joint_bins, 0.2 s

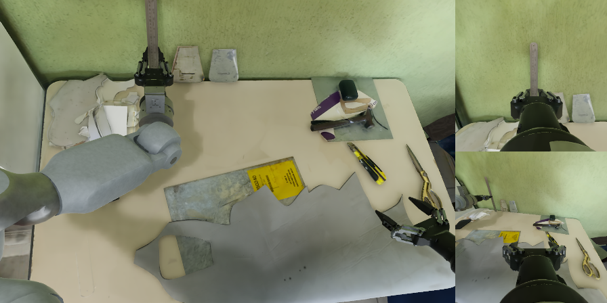R joints -121 72 72 134 21 -33 -38, 301 -343 180, 78 23 -59, 27 -96 -1, 102. L joints 7 -47 71 -82 -79 -26 -47, 731 219 172, 99 4 -15, 4 -100 0, 26. Camera 148 200 853, 39 -20 -90, -9 -98 18

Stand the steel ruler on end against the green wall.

128 128 128 128 128 128 128 255 129 127 128 129 128 127 128 41
